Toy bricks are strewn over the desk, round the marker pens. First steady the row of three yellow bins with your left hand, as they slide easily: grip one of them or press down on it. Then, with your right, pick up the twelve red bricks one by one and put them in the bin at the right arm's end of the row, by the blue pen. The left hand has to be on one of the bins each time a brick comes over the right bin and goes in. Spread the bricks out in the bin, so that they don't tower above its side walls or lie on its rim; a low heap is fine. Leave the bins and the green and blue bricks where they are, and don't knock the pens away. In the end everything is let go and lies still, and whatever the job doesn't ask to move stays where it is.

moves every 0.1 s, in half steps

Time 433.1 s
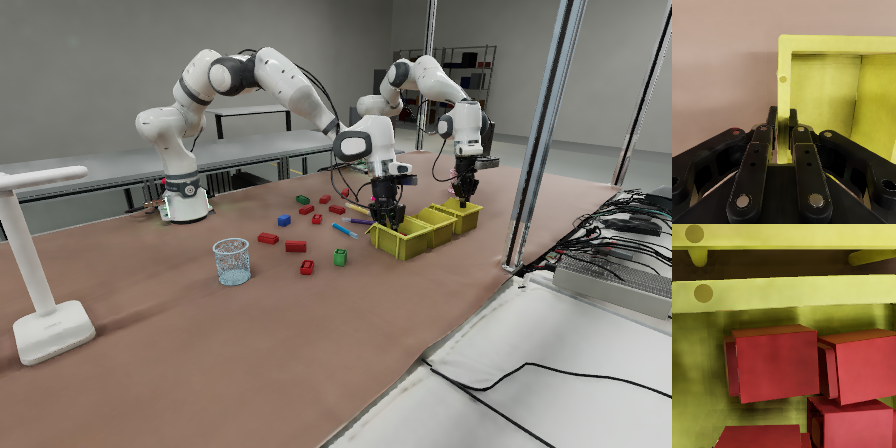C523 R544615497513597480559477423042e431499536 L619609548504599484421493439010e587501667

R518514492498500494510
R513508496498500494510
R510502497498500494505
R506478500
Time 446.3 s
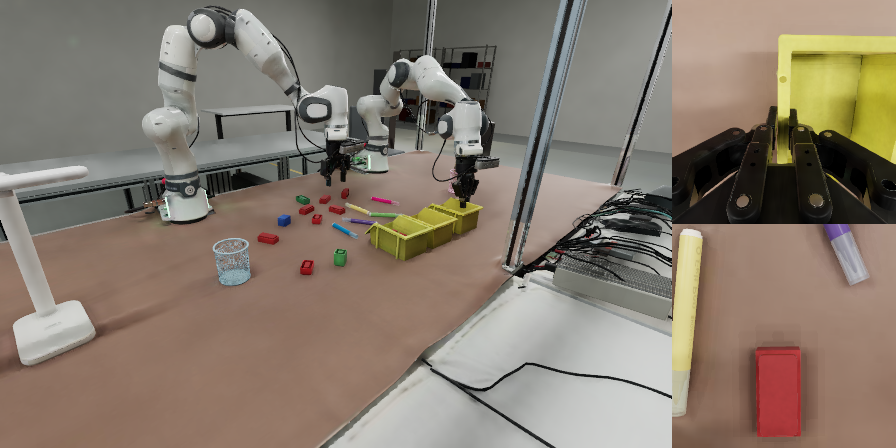C523 R502599578499600499434499424079e404467563 L619609548504599484421493439010e587501667

R489494499502508499500
R492494501
R494496502
hold
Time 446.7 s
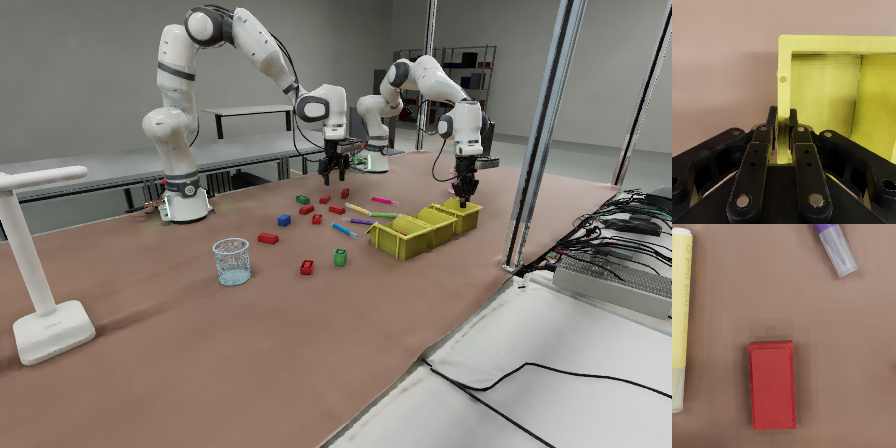C523 R501598578500600500432500426079e403466563 L619609548504599484421493439010e587501667

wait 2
R504502499
R504502501
R504502501
R504502501
R504502501
R504502501
R504502501
R511522496
R520544491
R527572487500496500500
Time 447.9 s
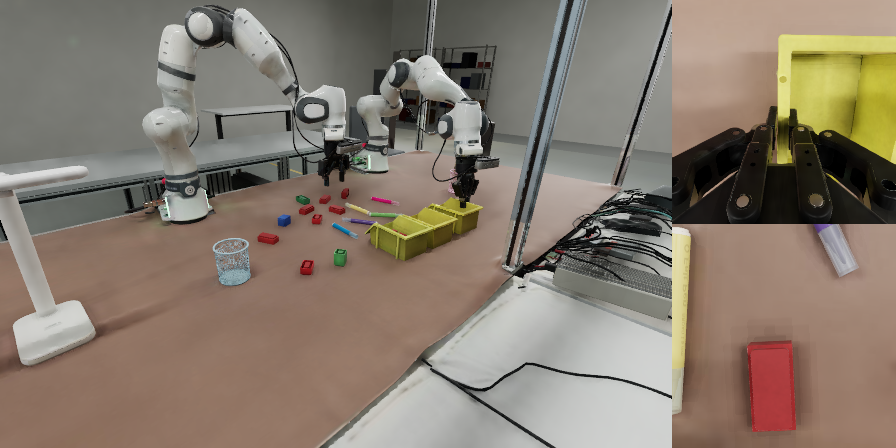C523 R501600578500600500432500427079e404467563 L619609548504599484421493439010e587501667

R532596483
R531604486498494501500
R527602487498492501500
R522588489496492501500
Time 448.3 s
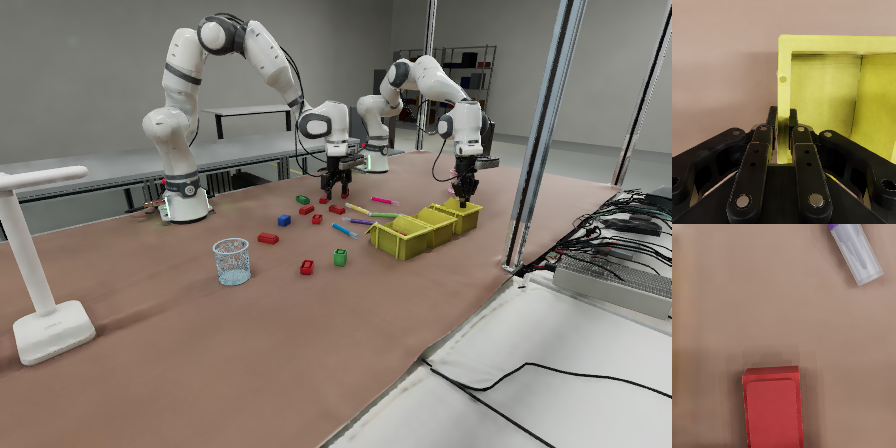C523 R503613577500600502431501428079e412472562 L619609548504599484421493439010e587501667

R515572489496492499500
R505552490496492499500
R494538489496492499500
R495522491494492500500
